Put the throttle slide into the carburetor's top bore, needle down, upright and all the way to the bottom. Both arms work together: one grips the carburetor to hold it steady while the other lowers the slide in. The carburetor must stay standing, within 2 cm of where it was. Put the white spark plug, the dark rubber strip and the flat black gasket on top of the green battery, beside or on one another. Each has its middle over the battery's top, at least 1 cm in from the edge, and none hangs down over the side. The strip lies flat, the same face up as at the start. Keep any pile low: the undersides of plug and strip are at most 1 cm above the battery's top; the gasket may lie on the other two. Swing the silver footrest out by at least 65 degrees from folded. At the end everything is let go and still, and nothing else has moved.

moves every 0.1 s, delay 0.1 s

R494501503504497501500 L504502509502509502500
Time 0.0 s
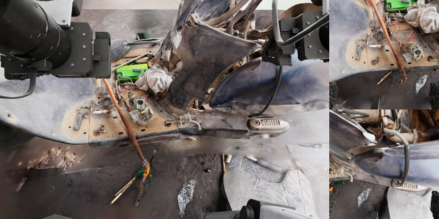C560 R563563318496587548600500508094 L465566306498589546600500504094

R489501507507495502500 L508504518504517503500
R475507506513489503500 L513515532504530507488
R460507505519483505500 L515524542504540510488
R444514498523477507500 L516534550503546512483
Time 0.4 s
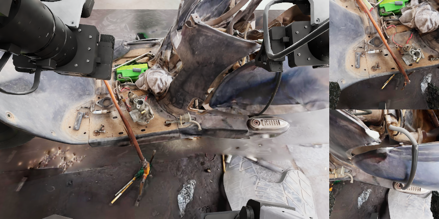C560 R561569318493587549599501512094 L467569311502588547599504487086

R435516497526474509500 L517538553503550513489
R429520498527471510500 L518539554504553512483
R427518500528470511500 L518538553504554512489
R425515502530469514500 L517539552504555512484
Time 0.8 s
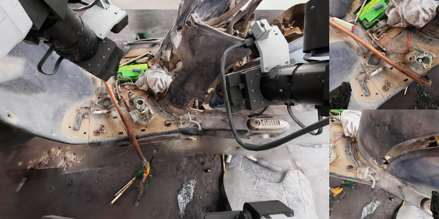C560 R541583312474578557592503538094 L470583326512591540582514445064

R423512503532468517500 L517539550503555512489
R429509506531469519500 L517535551504555511483
R435506508530470521500 L517530552505555509489
R446499513528473521500 L516531552503551508482
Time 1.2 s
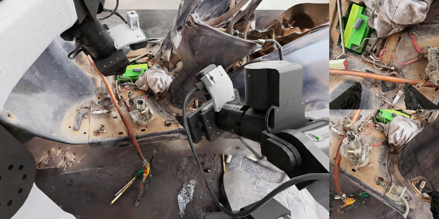C560 R521599309447563557576504565094 L474600342518594528542518411043

R452496514527474521500 L515535550501548507487
R458492515526477520500 L513539543497537504492
R464491513525478519500 L513542533494527502500
R469487513525480518500 L511541524491517500500
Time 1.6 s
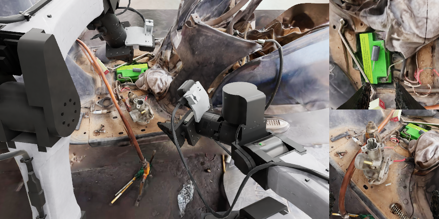C560 R509610312428547551561507579094 L479612363521595523501523403027

R471483513525482518500 L511540520490510499500
R474490513521485515500 L510530511491506498500
R477497513517487513500 L508521503492504498500
R478501515513491510500 L505511492493503498500
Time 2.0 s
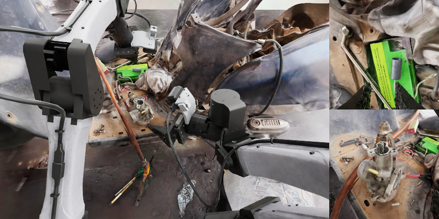C560 R501618316417534543548505588094 L480624374522596519492521403027

R477503516509493508500 L504503490494502498500
R477495516508494507500 L504502488494502498500
R477491515508494506500 L504502488494502498500
R483487509507495506500 L504502489494502498500
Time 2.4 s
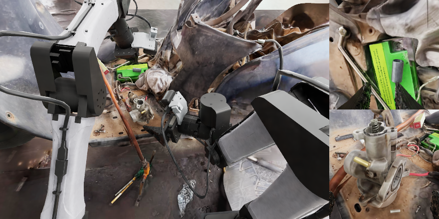C560 R497626320414531541544506589094 L480626375522596518492520402027

R488487505506496505500 L504502489495502497500
R492487503505497504500 L504503490495502498500
R492487503504497504500 L503505491495501498500
R492488502504497503500 L501505493496501499500
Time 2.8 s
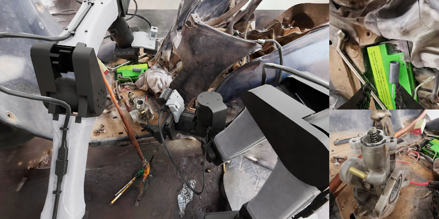C560 R495625321413529540543505590094 L481625373524596515491518402027

R492489502504497503500 L501504497
R494490501503497503500
R496494501502498502500 L500499502
R498498499 L500499502
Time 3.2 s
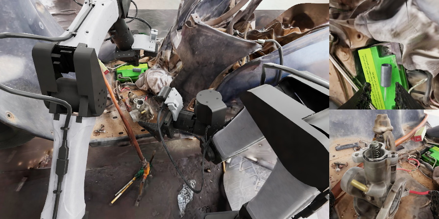C560 R494623322412526540542503591094 L482626372525596512490515402027

L500499502
L500499502
L500499502
hold
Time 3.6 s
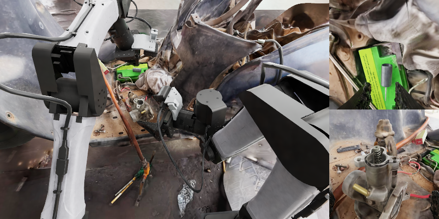C560 R493622322411525539541502591094 L482626372525596512490515402027

hold
hold
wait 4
R495502501499499500500 L496506505503498506500
R490503501499498500500 L493511510505497511500
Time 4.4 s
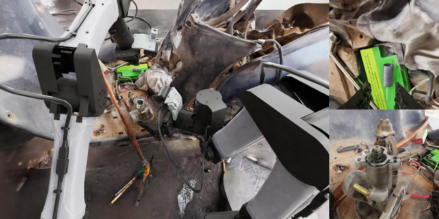C560 R493622322411525539541503591094 L482626372525596513490515402027

R485504504 L495523506504497517500
R483503507 L500528502503497520500
R485502508501500500500 L503526500503496521500
R487501509 L502519503504495521500
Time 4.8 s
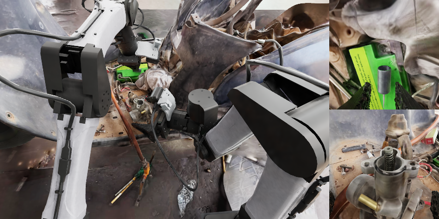C560 R488624321409526534536504593094 L482634371512599512488513402027

R493499509 L501513506505495518500
R498498509502503500500 L501514506504495514500
R502497509502504500500 L499511505503496510500
R502497509501504500500 L500506505503497506500
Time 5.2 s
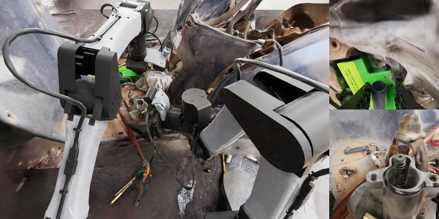C560 R485625321409525532534504594094 L483637371498599513487513402027

R502498509501504500492 L501506504503498505500
R503498508501504500492 L501506503502498504500
R502498507501503500484 L502506503502498503500
R502499505501502500484 L502506502502498503500
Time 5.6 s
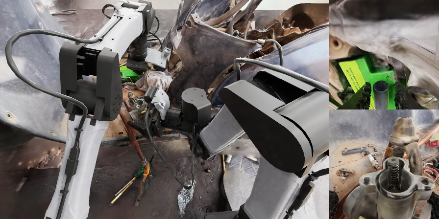C560 R485625322409525534536504593084 L483637372495599514488514402027

R501499503501501500484 L502506502
R501500500500500500489 L502506500
R500500499500500500492 L502506498
R500500499500500500492 L502506497
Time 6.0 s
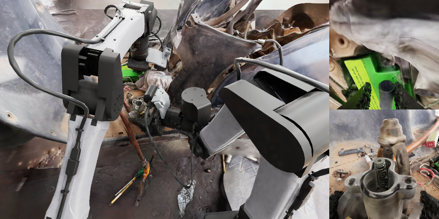C560 R485624323410525535537503593073 L483637373492598517489516402027

L501505496
L500505496
L500504496
L500504496
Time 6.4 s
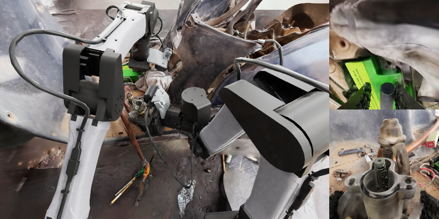C560 R485624323410525535537503593073 L484637373491598518489517402027

L500504496
L500504496
L500504496
L500505496
L500504496
L500504496
L500504496
L500504496
L500504496
L500504496498501499492
L500504496498501499492
L500504497498500499486
L500504498498500499488
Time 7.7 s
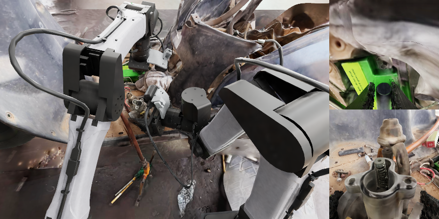C560 R485624323410525535537503593073 L483638372491598517489516402017

L500503499499500499490
L500503500499500499490
L500503500499501499495
L500503500499501499495
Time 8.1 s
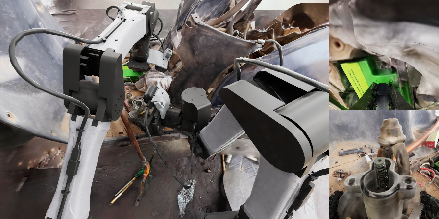C560 R485624323410525535537503593073 L484638372491598516489515402014

L505499499498503492495
L509495497497506485490
L508484498497508476490
L508472498498510468490
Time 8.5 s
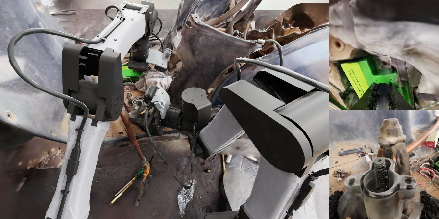C560 R485624323410525535537503593073 L484638372495599516488515402014

L505451503503511461490
L501431508509512456490
L498412500514504456490
L496396492517496458490
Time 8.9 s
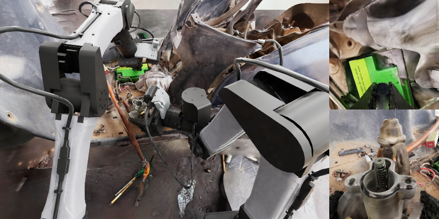C560 R485624323410525535537503593073 L483635372530595512490515402014

L502379478518490459490
L510366477521486458490
L513373471521484457490
L510385466519483457490
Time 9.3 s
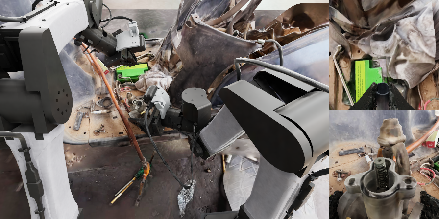C560 R485624323410525535537503593073 L482614361561576521509520402014

L506406465517483460490
L503418467516484463490
L502428471517486467490
L501432474517487470490
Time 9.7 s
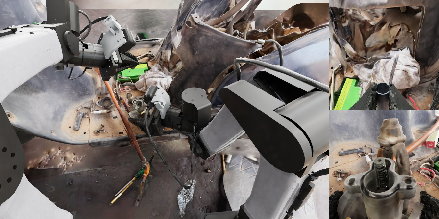C560 R485624323410525535537503593073 L485600345578549538535514408014

L500435477518488473490
L499436477518488475490
L498439477519488477490
L497442475518488478490
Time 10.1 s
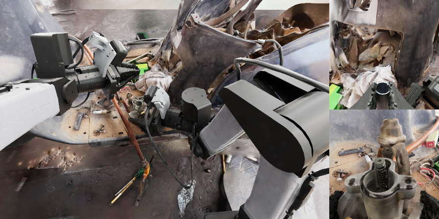C560 R485624323410525535537503593073 L487597334582528549551504414014

L498453472517491483490
L498462471516492487490
L497469474518494493490
L495473478519494496490
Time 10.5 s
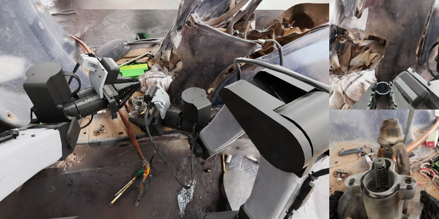C560 R485624323410525535537503593073 L488597323582514556557495418014

L494476489519495499490
L494479496518495500490
L495484503515495501490
L495492505511495501490
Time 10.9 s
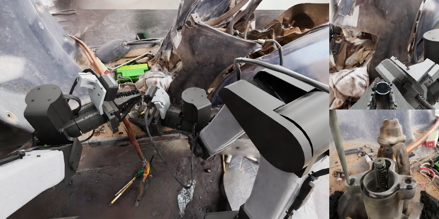C560 R485624323410525535537503593073 L489599317582509557557496418014

L494489506510495501490
L493481506511495501490
L493475507513495501490
L494475506512495501490
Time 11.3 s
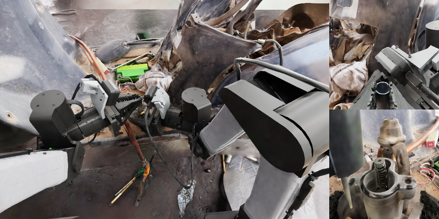C560 R485624323410525535537503593073 L489603317582510557557495418014

L494476506512495501490
L494477506511495501490
L494479505510496501490
L496483503508497501490
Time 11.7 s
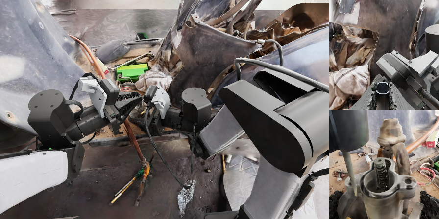C560 R485624323410525535537503593073 L489601317581508558558499418014

L497488504506497501490
L497494503503498500490
L498498502
hold
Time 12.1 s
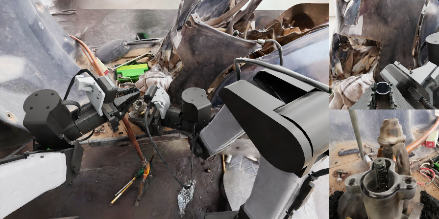C560 R485624323410525535537503593073 L488597318580504560560504420014

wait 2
L499502503500500500490
L500503504501500500490
L500507505502500500490
L500511505
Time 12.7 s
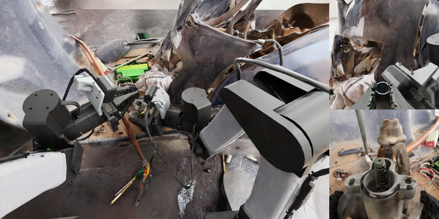C560 R485624323410525535537503593073 L488597319580504560560505420014

L501516504
L501519502500500500490
L502517500
L502515498
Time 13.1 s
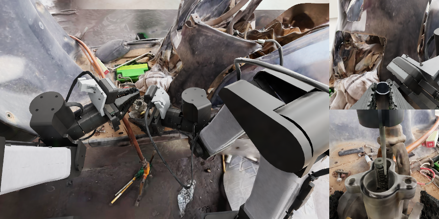C560 R485624323410525535537503593073 L487601321579503561560505421014

L503512497499501501490
L503514497
L503513496497501500490
L503512496497501500490
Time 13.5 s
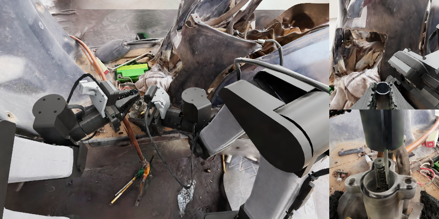C560 R485624323410525535537503593073 L487603321579503561561505421014

L503509496
L503508496
L503509496
L503509496
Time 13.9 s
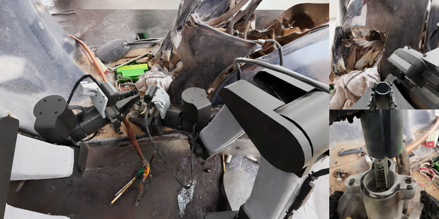C560 R485624323410525535537503593073 L487604321579503561561505421014

L503508497
L502504498
L501502499
hold
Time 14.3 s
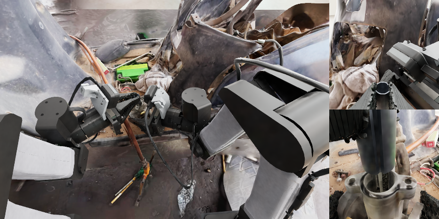C560 R485624323410525535537503593073 L487606320579504561561503421014

hold
L502501499
L502500499
L503500498
L503500498
L502500499
hold
L500498500
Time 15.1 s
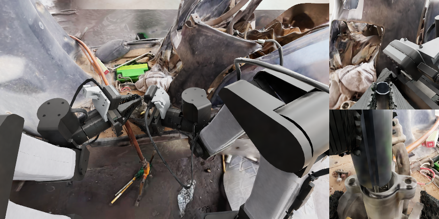C560 R485624323410525535537503593073 L488606319580505560560503420014

L501498500
L501498500
L501498500
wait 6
L499499500
L498499501
L498499501
L498500501502500500490
L498502502
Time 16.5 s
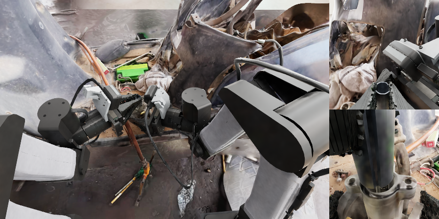C560 R485624323410525535537503593073 L488606320579505561560503420014

L499505502
L499510501
L499511501498500500490
L499509500
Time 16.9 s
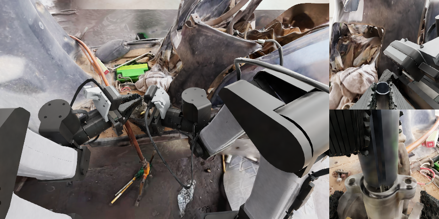C560 R485624323410525535537503593073 L488607320579504561561505421014

L499506500
L499506500
L499506500
L499506500
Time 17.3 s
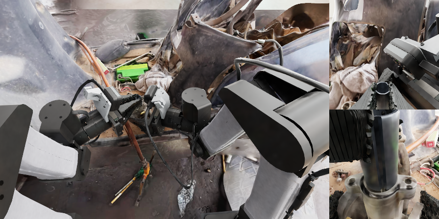C560 R485624323410525535537503593073 L488607320579503561561506421014

L499507500497500500490
L499506500
L499504500
L499504500
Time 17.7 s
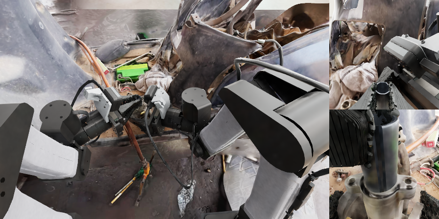C560 R485624323410525535537503593073 L488608320579504561560505421014

L499504500
L500503500
hold
hold
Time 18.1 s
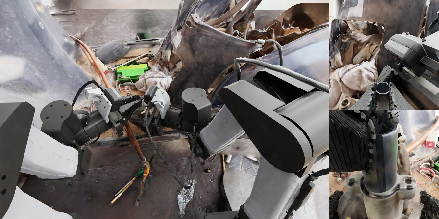C560 R485624323410525535537503593073 L488608320579504561560505420014

hold
hold
hold
hold
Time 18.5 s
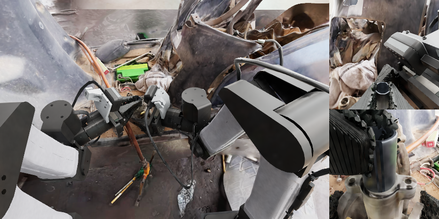C560 R485624323410525535537503593073 L488609320579505561560504420014

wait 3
L500499500502500500490
L500502500501500500490
L500504500
L500502500501500500514
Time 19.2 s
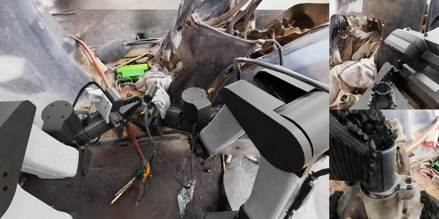C560 R485624323410525535537503593073 L488610320579506560560502420014

L500498500503500500509
L500497500502500500506
L500497500
L500496500
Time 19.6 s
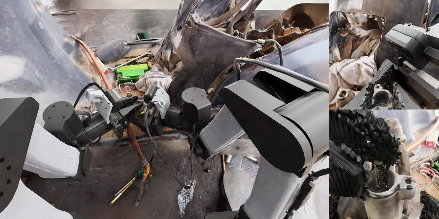C560 R485624323410525535537503593073 L488611320579506560560502420023

L500496500
L500496500
L500497500
L500497500
R500500500500500500520 L499499498498501500500
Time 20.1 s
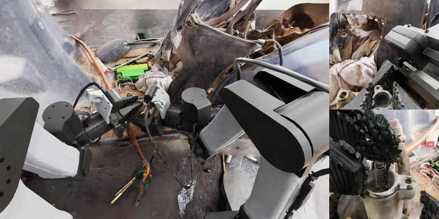C560 R485624323410525535537503593073 L488611320579506561561503420022

R500500500500500500520 L499501496494502499500
R500500501500500500513 L495497493491500501500
L491494491489499502500
R505499496500499500500 L487495490487497504500
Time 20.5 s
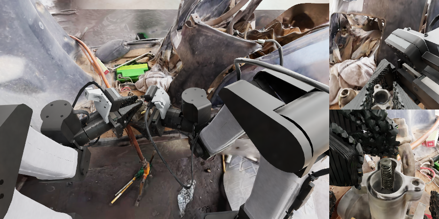C560 R485624323410525535537504593092 L488608320579507561561502421022

R509498492500498499500 L486503489484496506500
R519501486496499496500 L486512489480494507500
R527501485494501493500 L484514490478492509500
R528499482493502488500 L481513492477490511500
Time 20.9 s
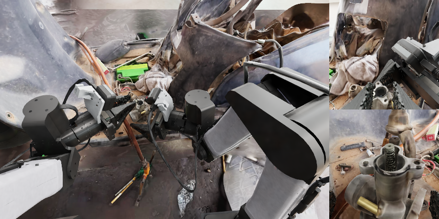C560 R489625320411529536539505592092 L484605316575516564565500424022

R525500479492502485500 L478512491477489512500
R523499478491502482500 L475514488474487514505
R525503479489504479500 L472516484472485516505
R527505478488506476500 L466514482469481518505
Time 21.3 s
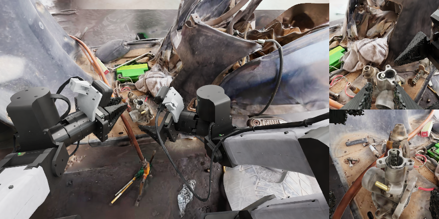C560 R496618315416538538542503591092 L478605314565535568573497432025

R528502479488506474500 L459512479467478521500
R532496479490506472500 L454513481465476521500
R536493476491505471500 L450515482465474522500
R546493472492503468500 L449524486465474519500
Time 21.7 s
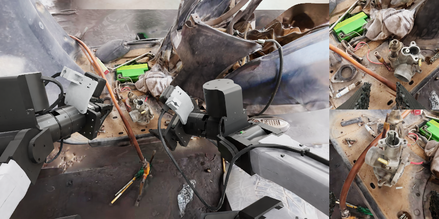C560 R504614311429557541549499587092 L467605312541563566586497450028

R555493470493501466500 L449531489464474517500
R569496474496501465500 L451537492465474514500
R580499478498501466500 L451537494468473512500
R587504481499501466500 L454534496472474510500
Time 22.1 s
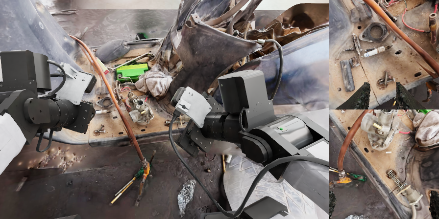C560 R519609305450575543551485585092 L454615311515587547596499471028

R586504482499500467500 L457531498474476509500
R584501485500498468500 L468520499481482506500
R584498488501497468500 L477512500486487504500
R580497493503497469500 L486502497491491502500
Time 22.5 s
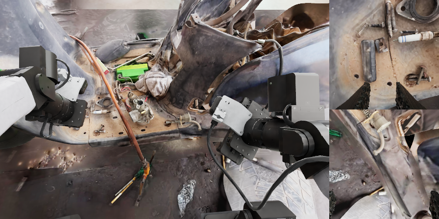C560 R548611302479586546552470580092 L443626313501596527599502489028

R576497497504498470500 L492497496494494501500
R570498502506497472494 L495496494495495501500
R567502508507496473494 L496496493496496500500
R560509509506496475491 L496496494496497500500
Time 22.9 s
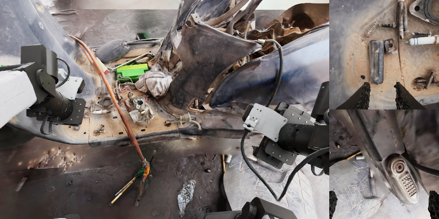C560 R572611300505587550546454575088 L442627313499597524600503493028

R555514509505496478494 L497496494496497500500
R541512507503497484495 L497496495496497500500
R530511505501498489500 L498498495497498500500
R517504506501498493500 L499501495
